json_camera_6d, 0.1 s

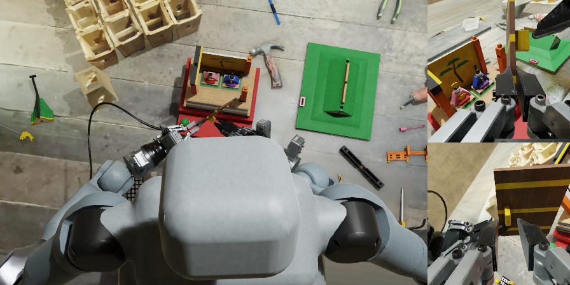R 16 -53 1284, -79 -51 32, 55 -37 75, 21. L -33 -60 1311, 78 -53 33, 56 83 0, 5. Camera 1544, 0 -17 -99
{"right": {"position": [0.016, -0.053, 1.284], "rotation": [0.267, -0.774, -0.574, 0.547, -0.369, 0.752], "gripper": 0.021}, "left": {"position": [-0.033, -0.060, 1.311], "rotation": [0.269, -0.184, -0.945, 0.563, 0.827, -0.001], "gripper": 0.005}}

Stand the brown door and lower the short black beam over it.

{"right": {"position": [0.012, -0.056, 1.286], "rotation": [0.268, -0.774, -0.574, 0.547, -0.368, 0.752], "gripper": 0.020}, "left": {"position": [-0.033, -0.060, 1.311], "rotation": [0.269, -0.184, -0.945, 0.563, 0.826, 0.000], "gripper": 0.000}}
